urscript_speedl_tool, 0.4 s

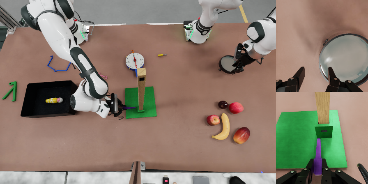R -110 891 199, 65 75 7, 8 3 -100, 19. L 681 844 475, 0 100 0, 38 0 92, 51. Camera 939, -1 94 33, 100 2 0

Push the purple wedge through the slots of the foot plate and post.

speedl(in_tool([0.001, -0.001, 0.001, 0.00, 0.01, 0.01]), a=5) # right
rq_move(255) # right
speedl(in_tool([0.000, 0.000, 0.000, 0.00, 0.00, 0.00]), a=5) # left
rq_move(111) # left
